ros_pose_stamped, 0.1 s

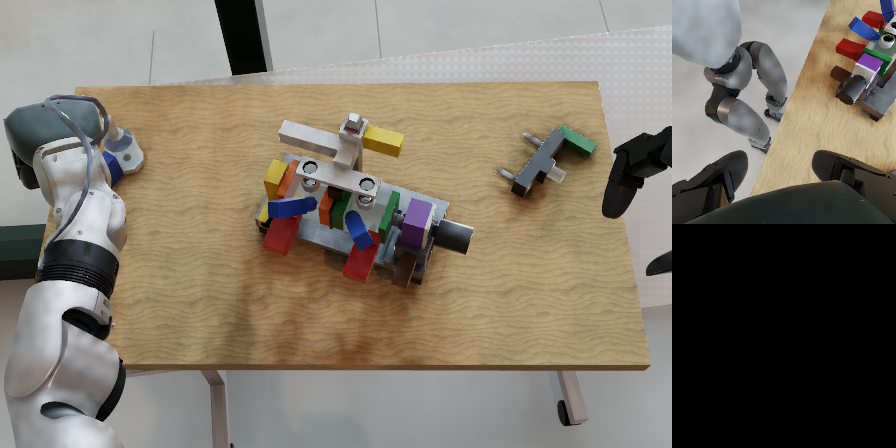R 278 -219 249, -34 59 -73, 92 36 -13, 50, tips -29 47 125, -27 104 123, -53 37 50. L 410 290 127, 1 2 -100, 97 23 1, 51, tips 22 49 121, 24 109 118, 49 35 46. Camera 1 3 803, 46 3 -89, 1 -100 -3
right_pose: {position: {x: 0.2784, y: -0.2195, z: 0.2487}, orientation: {x: -0.546, y: -0.754, z: -0.152, w: 0.333}}
right_gripper: {position: 0.0500}
right_thumb: {thumb_x: -0.0285, thumb_y: 0.0466, thumb_z: 0.1253}
right_index: {index_x: -0.0269, index_y: 0.1041, index_z: 0.1227}
right_middle: {middle_x: -0.0525, middle_y: 0.0370, middle_z: 0.0502}
left_pose: {position: {x: 0.4101, y: 0.2905, z: 0.1273}, orientation: {x: -0.621, y: -0.784, z: -0.010, w: 0.005}}
left_gripper: {position: 0.0515}
left_thumb: {thumb_x: 0.0221, thumb_y: 0.0491, thumb_z: 0.1211}
left_index: {index_x: 0.0236, index_y: 0.1089, index_z: 0.1184}
left_middle: {middle_x: 0.0491, middle_y: 0.0347, middle_z: 0.0465}

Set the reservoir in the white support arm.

right_pose: {position: {x: 0.2783, y: -0.2195, z: 0.2486}, orientation: {x: -0.546, y: -0.754, z: -0.152, w: 0.333}}
right_gripper: {position: 0.0556}
right_thumb: {thumb_x: -0.0284, thumb_y: 0.0472, thumb_z: 0.1253}
right_index: {index_x: -0.0267, index_y: 0.1034, index_z: 0.1226}
left_pose: {position: {x: 0.4083, y: 0.2898, z: 0.1216}, orientation: {x: -0.619, y: -0.786, z: -0.002, w: 0.003}}
left_gripper: {position: 0.0411}
left_thumb: {thumb_x: 0.0214, thumb_y: 0.0517, thumb_z: 0.1209}
left_index: {index_x: 0.0234, index_y: 0.1080, index_z: 0.1183}
left_middle: {middle_x: 0.0491, middle_y: 0.0347, middle_z: 0.0464}
